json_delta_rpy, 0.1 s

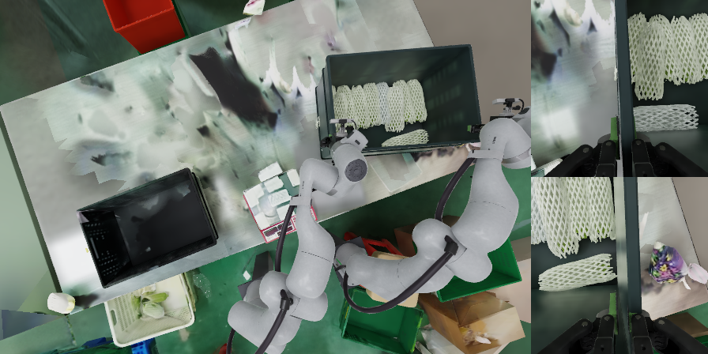R 418 -889 324, 28 -14 -95, -32 -95 4, 13. L 603 -325 317, 45 -22 -86, -32 -95 7, 12. Camera 493 22 1355, 6 -2 -100, -37 -93 -1

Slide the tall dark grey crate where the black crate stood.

{"right": {"position": {"x": -0.6, "y": -0.9, "z": -0.3}, "rotation": {"roll": 0.0, "pitch": -0.1, "yaw": 0.4}, "grip": 0.00}, "left": {"position": {"x": -5.1, "y": 0.2, "z": -0.5}, "rotation": {"roll": 0.2, "pitch": 0.6, "yaw": 0.5}, "grip": 0.00}}
